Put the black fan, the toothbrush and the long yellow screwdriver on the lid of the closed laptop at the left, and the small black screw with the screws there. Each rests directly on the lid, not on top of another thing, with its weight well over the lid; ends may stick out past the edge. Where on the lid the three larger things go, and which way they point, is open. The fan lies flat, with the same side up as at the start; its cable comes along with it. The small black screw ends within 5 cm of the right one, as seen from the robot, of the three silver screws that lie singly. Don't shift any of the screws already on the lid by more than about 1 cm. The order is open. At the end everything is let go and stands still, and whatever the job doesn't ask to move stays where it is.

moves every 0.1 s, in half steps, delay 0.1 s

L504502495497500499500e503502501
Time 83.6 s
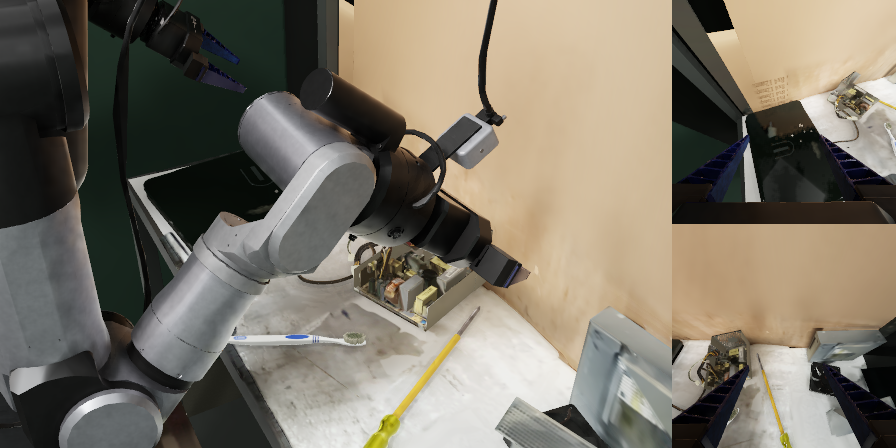C535 R544621417568557546556501417104e453618363 L466622527582555517519501402104e352597493

L516508485492502498500e511508502
L531516468482504498500e524518508
L547524448472504497500e537526509
L562528426466506496500e548532512
L574530404460512497500e559534514
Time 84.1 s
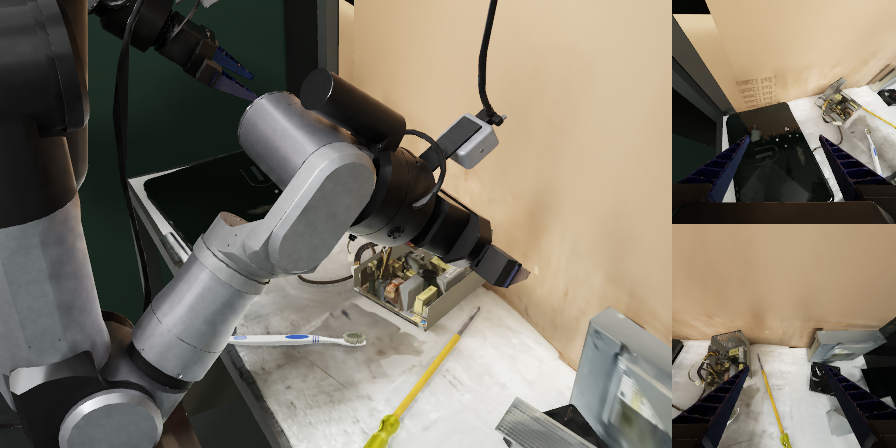C535 R544621417568557546556501417104e453618363 L473625519583555506517486402104e358601495

L583530385458516501500e574536519
L587526362456518505500e586536518
L585522340455524508500e596532516
L575518325457530514500e605526515
L560516313461532521500e614518514
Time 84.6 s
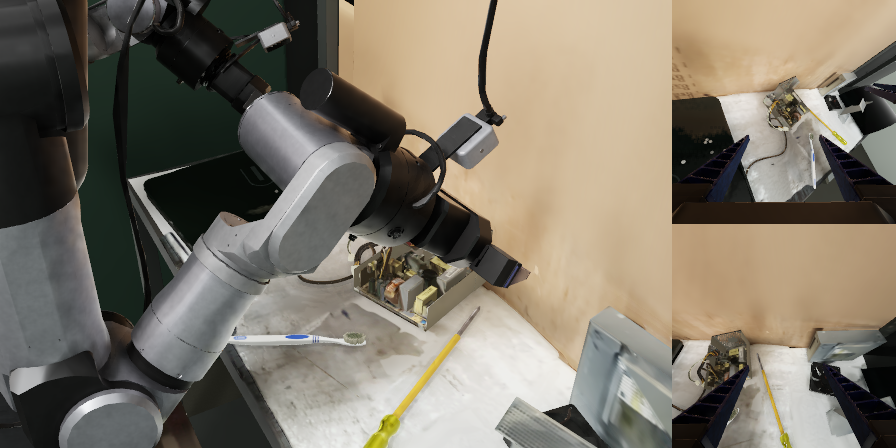C535 R544621417568557546556501417104e453618363 L494632485579554471504449414104e378609499

L544514307469534525500e617508512
L521518305476538530500e621498507
L499524315486540533500e624488503
L476532334500538536500e621476500
L460544361510536537500e617468496
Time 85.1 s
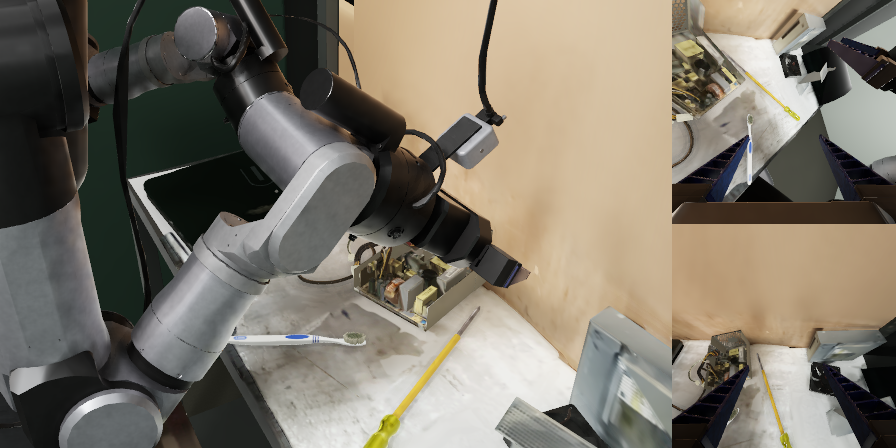C535 R544621417568557546556501417104e453618363 L500637437549561438497430428104e409609501

L449554392521532536500e611460490
L444564429530526535500e606452486
L446566461537522531500e596446483
L455570496543516527500e587444479
L466566525548512519500e577442479
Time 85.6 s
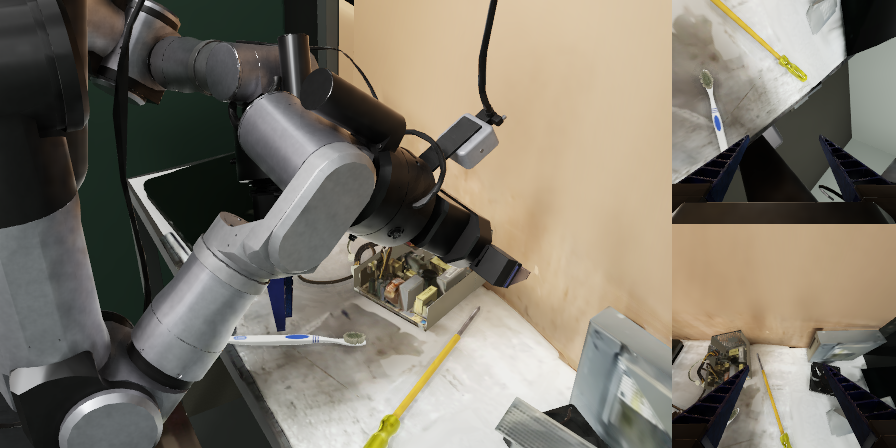C535 R544621417568557546556501417104e453618363 L487652416511585448499448415104e435598498

L478558547548506514500e567442478
L490548561547502510500e557446477
L501536568545498507500e547450477
L506526565538498504500e537458481
L510516560531498499500e528464484
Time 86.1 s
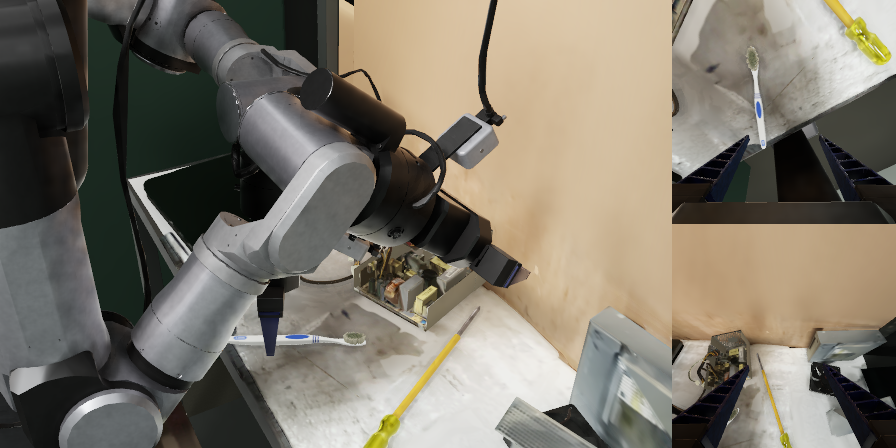C535 R544621417568557546556501417104e453618363 L483664429500599486502486401104e450585493

L509510547523498499500e520474490
L506504527514498500500e512486492
L502502511e504494495
hold
hold
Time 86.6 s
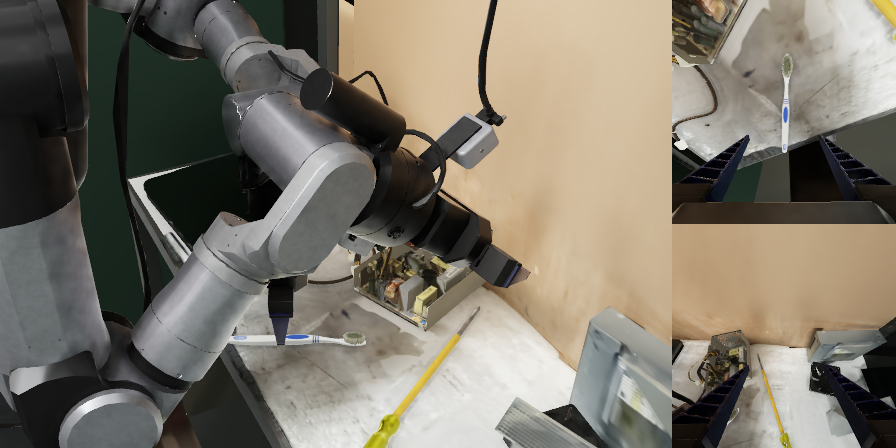C535 R544621417568557546556501417104e453618363 L485666438501600500503500400104e454580491

hold
hold
L499510498500502500460
L501518497500504500460
L500522496500504500460
L498522497500502500465
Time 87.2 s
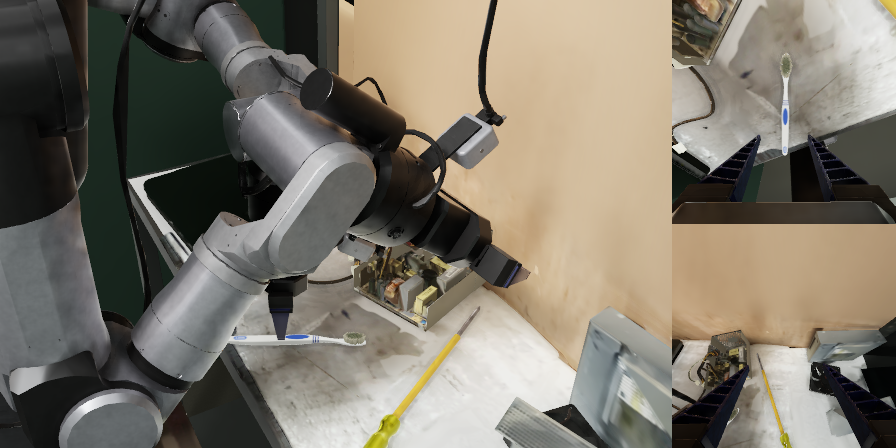C535 R544621417568557546556501417104e453618363 L485668437501600500502500400065e454580490

L499530498500502500478
L499536498500502500491
L497532499
L497526499
L498516501500500500463
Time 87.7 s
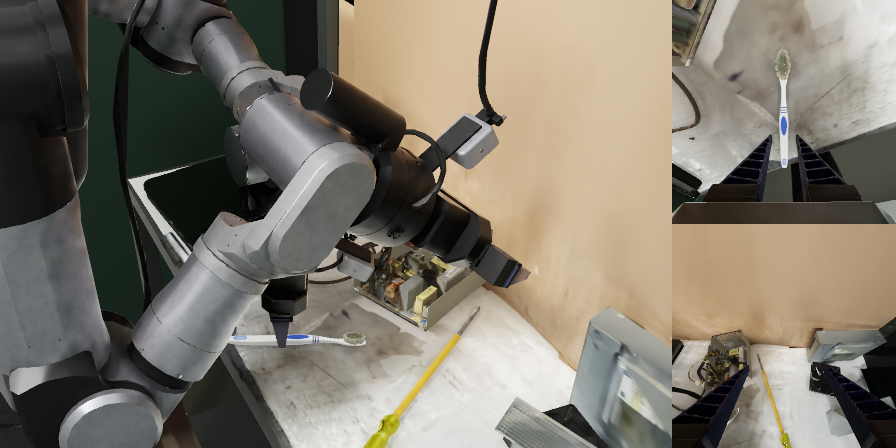C535 R544621417568557546556501417104e453618363 L485675437501600500500500400037e453583488

L497506499500500500463
L499502498500502500478
L499502498500502500489
L499502498500500500489
L500500500500500500489
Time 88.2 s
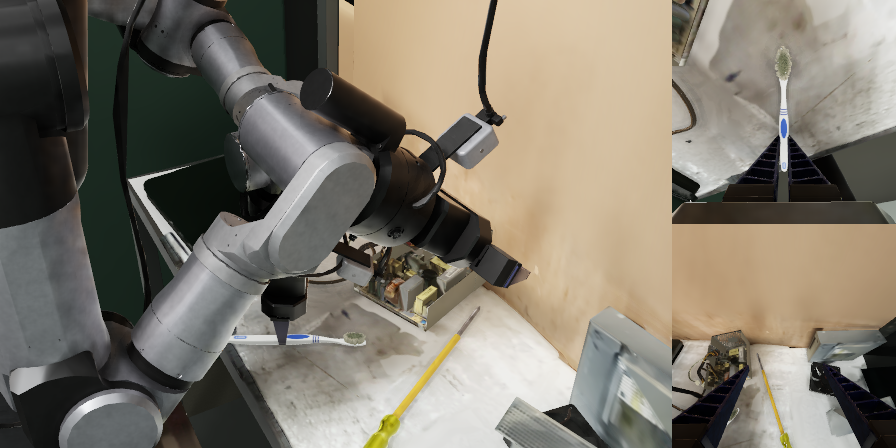C535 R544621417568557546556501417104e453618363 L485676437501600500500500400012e453583488

L500488500
L500478500
L498444511
L493418522
L499444513
L502482499
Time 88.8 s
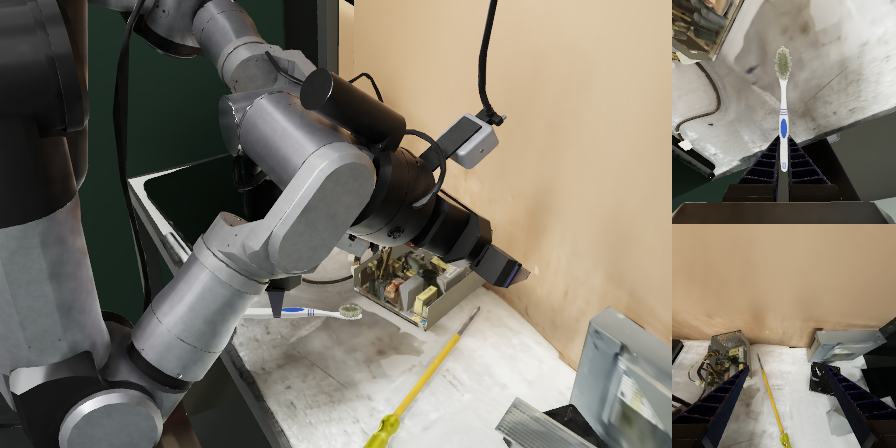C535 R544621417568557546556501417104e453618363 L483666440500600501500501400012e453579493

hold
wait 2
L486496523500484500490
L474494548500466500490
L470496560500462500490
L468494554497464499490
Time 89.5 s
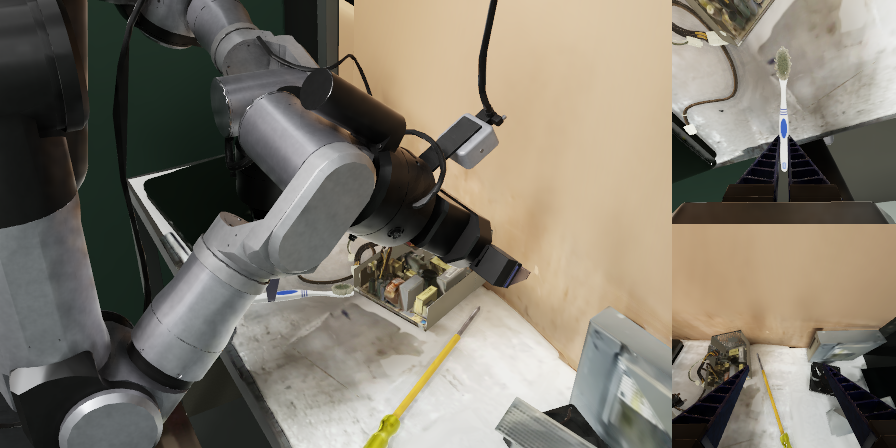C535 R544621417568557546556501417104e453618363 L480664446501600501516501401012e450578500

L469494556499464498490
L472496556500462500490
L474496555498462501490
L475494557500462500490
L477494556500462500490
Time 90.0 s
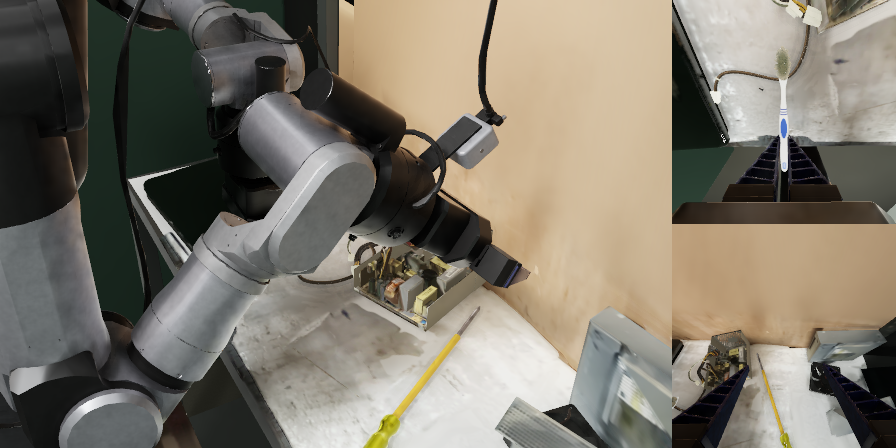C535 R544621417568557546556501417104e453618363 L473663461500600501550501413012e439578514

L478494557499464498490
L480496561499462498490
L481496560500462500490
L483494559500462500490
L483494559499462498490
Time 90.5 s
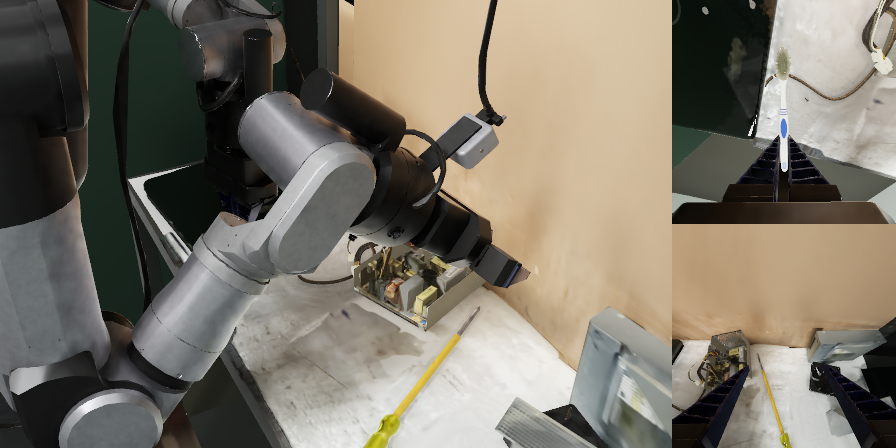C535 R544621417568557546556501417104e453618363 L468662477500600501577501436012e426574524

L484496560499462498490
L485496562498462501490
L488494563498462501490
L489494567500460500490
L487496565502460499490
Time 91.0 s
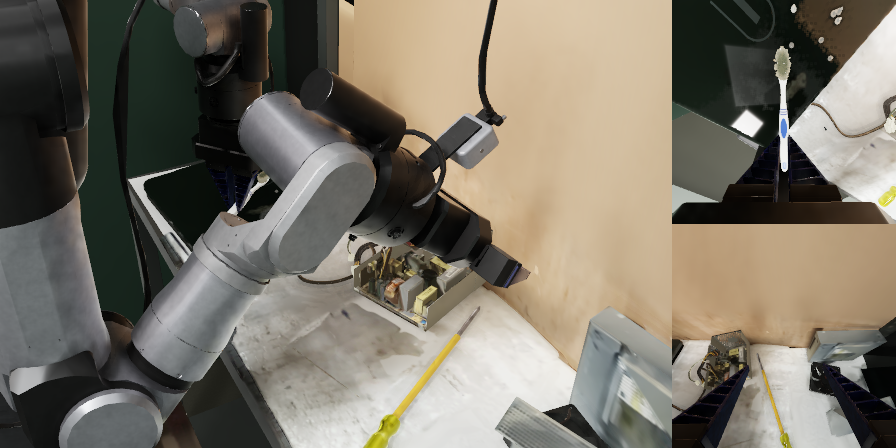C535 R544621417568557546556501417104e453618363 L464661493500600500594500466012e414569530

L487496565502462499490
L488496563500462500490
L489496564500460500490
L487496565500460500490
L487496565500462500490
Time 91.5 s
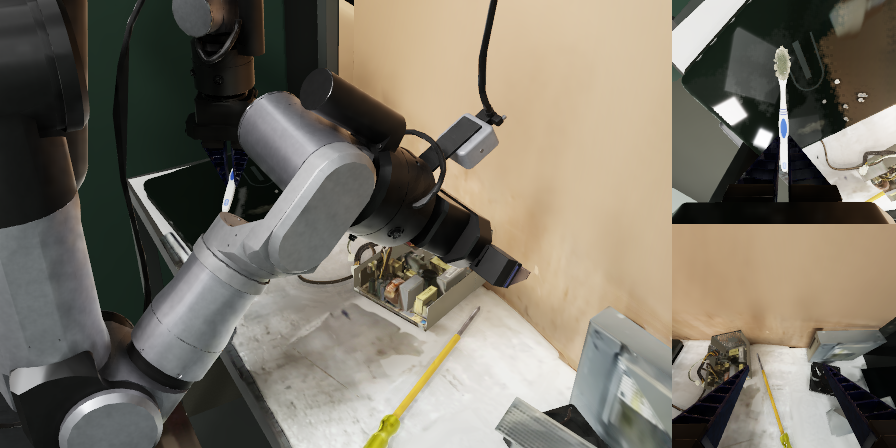C535 R544621417568557546556501417104e453618363 L461660509500600501600500501012e404564534

L494496539502478499490
L496504534502478499490
L496510534499472498490
L493508533500476500490
L498514518500490500490
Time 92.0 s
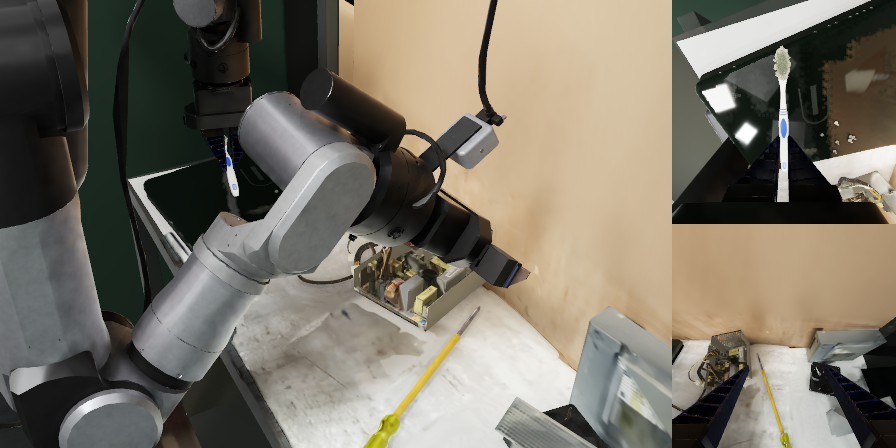C535 R544621417568557546556501417104e453618363 L459660520500600501597500526012e400562535

L501520509
L499520506
L496518505
L498514504
L498512504
